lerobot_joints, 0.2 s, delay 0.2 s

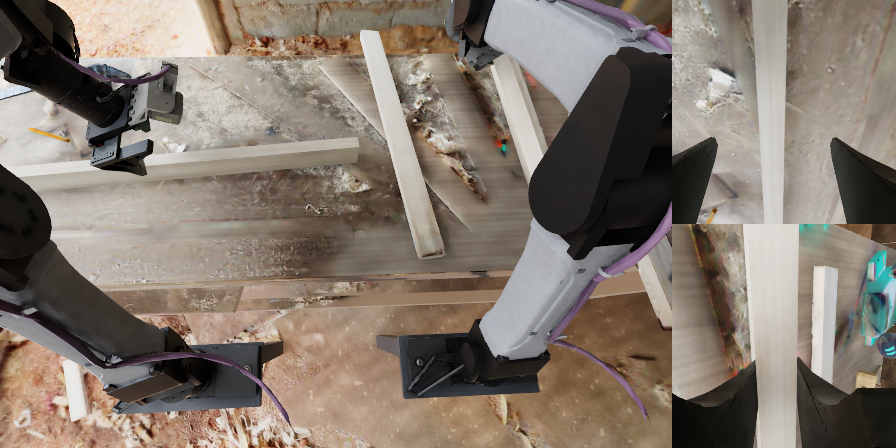R joints 3 121 100 -27 39 -29, 520 -319 161, 56 -59 -57, 2 -69 73, 24. L joints 17 116 100 -77 18 103, 373 322 104, 4 -31 -95, -100 -8 -1, 87. Camera 59 5 566, 33 -3 -94, -4 -100 2
{"right_j1.pos": 3.4, "right_j2.pos": 120.7, "right_j3.pos": 99.9, "right_j4.pos": -26.7, "right_j5.pos": 38.7, "right_j6.pos": -28.5, "right_grip.pos": 28, "left_j1.pos": 16.7, "left_j2.pos": 116.5, "left_j3.pos": 99.9, "left_j4.pos": -76.5, "left_j5.pos": 18.1, "left_j6.pos": 102.7, "left_grip.pos": 100}

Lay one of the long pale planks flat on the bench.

{"right_j1.pos": 0.7, "right_j2.pos": 128.8, "right_j3.pos": 103.2, "right_j4.pos": -21.4, "right_j5.pos": 46.5, "right_j6.pos": -29.8, "right_grip.pos": 0, "left_j1.pos": 16.1, "left_j2.pos": 117.7, "left_j3.pos": 100.6, "left_j4.pos": -76.7, "left_j5.pos": 17.5, "left_j6.pos": 102.1, "left_grip.pos": 100}
